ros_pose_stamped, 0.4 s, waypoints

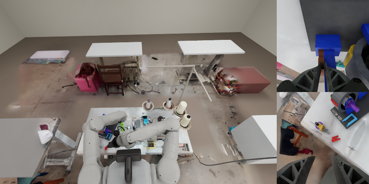R 229 160 276, 15 58 -80, 50 -74 -45, 32. L 530 252 88, 26 61 -75, -93 35 -3, 9. Camera -71 -56 1216, 66 -2 -75, -5 -100 -2
right_pose: {position: {x: 0.2292, y: 0.1603, z: 0.2763}, orientation: {x: -0.920, y: -0.228, z: -0.151, w: 0.280}}
right_gripper: {position: 0.0316}
left_pose: {position: {x: 0.5298, y: 0.2519, z: 0.0876}, orientation: {x: -0.536, y: 0.765, z: 0.190, w: 0.302}}
left_gripper: {position: 0.0089}

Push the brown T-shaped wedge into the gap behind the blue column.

right_pose: {position: {x: 0.2293, y: 0.1602, z: 0.2762}, orientation: {x: -0.920, y: -0.228, z: -0.152, w: 0.280}}
right_gripper: {position: 0.0325}
left_pose: {position: {x: 0.5295, y: 0.2510, z: 0.0717}, orientation: {x: -0.533, y: 0.759, z: 0.200, w: 0.315}}
left_gripper: {position: 0.0000}
